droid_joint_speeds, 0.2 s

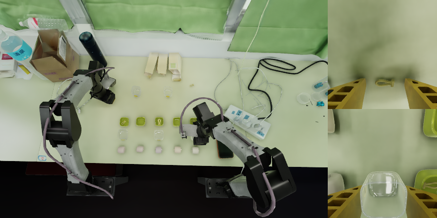R joints 25 93 49 -41 -10 -64, 234 -168 30, 0 19 -98, 100 0 0, 47. L joints -2 129 96 -57 1 20, 428 294 14, 1 -1 -100, -38 -92 0, 49. Camera 70 -26 903, 32 1 -95, 1 -100 -1

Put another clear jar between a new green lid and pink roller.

[0.00, 0.00, 0.00, 0.00, 0.00, 0.00, 0.64, -0.01, 0.01, 0.02, -0.01, 0.00, -0.01, 0.48]
